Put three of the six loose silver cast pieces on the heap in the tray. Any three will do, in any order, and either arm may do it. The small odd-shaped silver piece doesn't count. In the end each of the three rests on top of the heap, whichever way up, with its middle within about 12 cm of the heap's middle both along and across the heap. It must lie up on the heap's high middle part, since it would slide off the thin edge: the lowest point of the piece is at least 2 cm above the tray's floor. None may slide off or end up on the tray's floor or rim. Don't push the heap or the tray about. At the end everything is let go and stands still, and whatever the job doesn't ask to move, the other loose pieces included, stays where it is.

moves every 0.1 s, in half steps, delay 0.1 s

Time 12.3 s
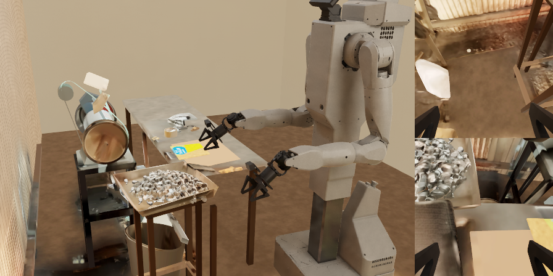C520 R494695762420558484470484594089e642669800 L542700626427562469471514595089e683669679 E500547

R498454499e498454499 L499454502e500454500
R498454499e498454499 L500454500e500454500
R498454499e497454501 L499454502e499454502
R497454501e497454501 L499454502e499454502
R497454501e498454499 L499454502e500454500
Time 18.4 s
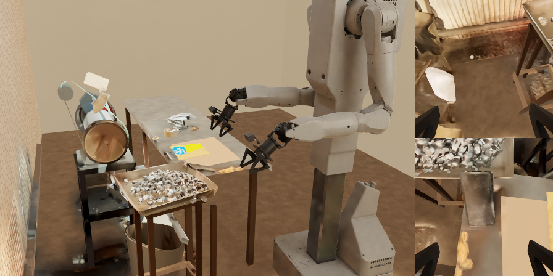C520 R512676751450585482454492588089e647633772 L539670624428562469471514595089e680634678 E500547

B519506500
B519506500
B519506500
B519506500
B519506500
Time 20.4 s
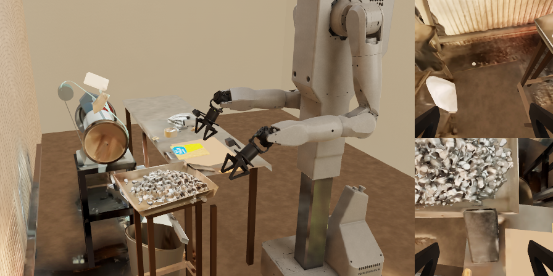C520 R492676738450585482454492588089e627633759 L519670611428562469471514595089e661634665 E500547

B519506500
B519506500
B519506500
B519505500
B519505500
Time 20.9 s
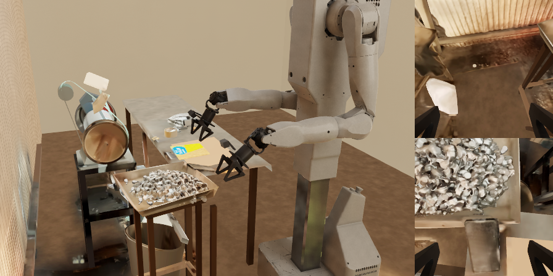C520 R486676735450585482454492588089e621633755 L513670607428562469471514595089e655634661 E500547

B519505500
B519506500
B518506500
B518506500
B518506500
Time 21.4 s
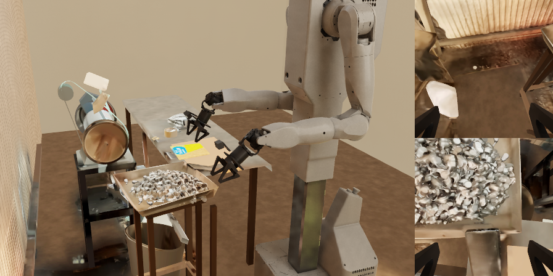C520 R482676732450585482454492588089e617633752 L509670604428562469471514595089e650634658 E500547

B519506500
B519506500
B519506500
B519506500
B519506500
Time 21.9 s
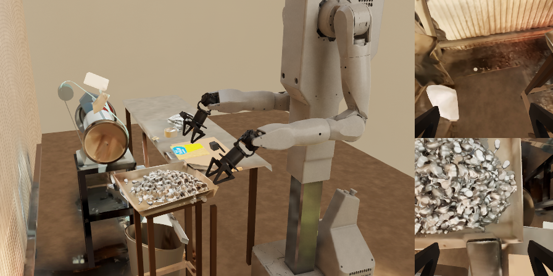C520 R476676728450585482454492588089e611633749 L503670600428562469471514595089e645634654 E500547

B519506500
B519506500
B519506500
B519506500
B519506500
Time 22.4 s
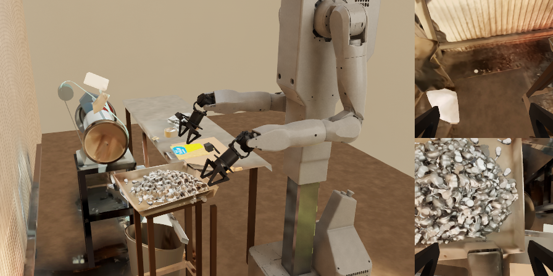C520 R471676725450585482454492588089e606633745 L498670597428562469471514595089e640634651 E500547

B519505500
B519505500
B519505500
B518506500
B518506500
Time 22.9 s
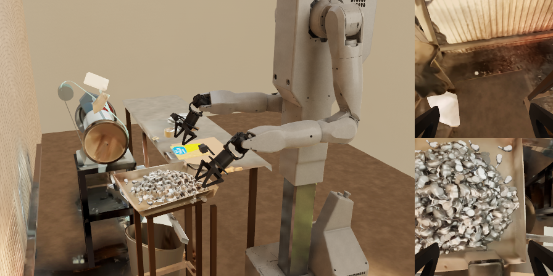C520 R466676722450585482454492588089e601633742 L494670594428562469471514595089e635634648 E500547

B518506500
B519506500
B519506500
B519506500
B519506500
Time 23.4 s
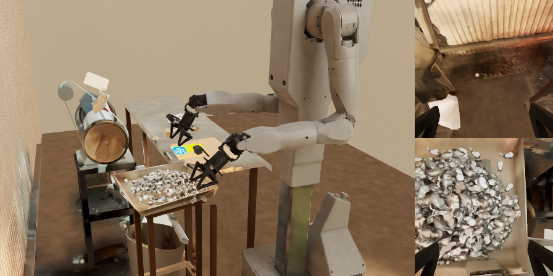C520 R461676718450585482454492588089e596633739 L488670590428562469471514595089e630634644 E500547

B519506500
B519506500
B519506500
B519506500
B519506500
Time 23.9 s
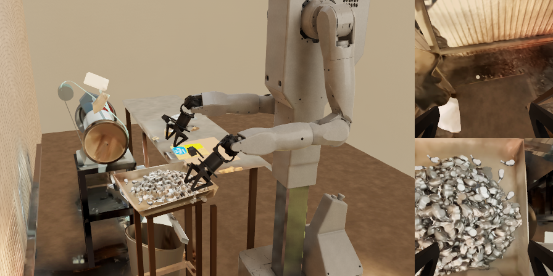C520 R456676715450585482454492588089e591633735 L483670587428562469471514595089e625634641 E500547

B519506500
B519505500
B519505500
B519505500
B519506500
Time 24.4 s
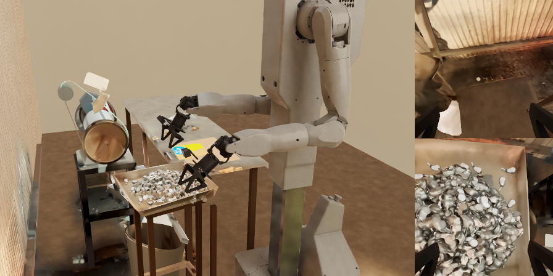C520 R451676711450585482454492588089e586633732 L478670584428562469471514595089e620634638 E500547

B519506500
B518506500
B518506500
B518506500
B519506500
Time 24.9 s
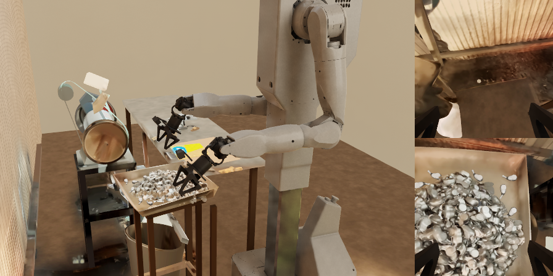C520 R446676708450585482454492588089e581633729 L473670580428562469471514595089e615634634 E500547

B519506500
B519506500
B519506500
B519506500
B519506500
